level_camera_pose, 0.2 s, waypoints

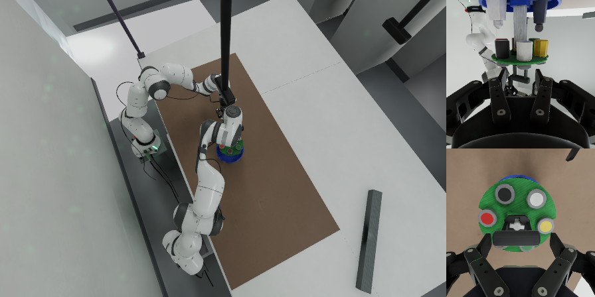R 52 1145 432, 2 100 1, 83 -2 56, 87. L 32 1222 579, 11 -1 -99, 99 0 11, 51. Camera 1453, 0 95 31, 100 0 0
R513786358502600501583498556087 L508805395511499401599500511051

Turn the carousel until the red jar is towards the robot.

R512786358502600500583499557087 L508805395510499401599500510050
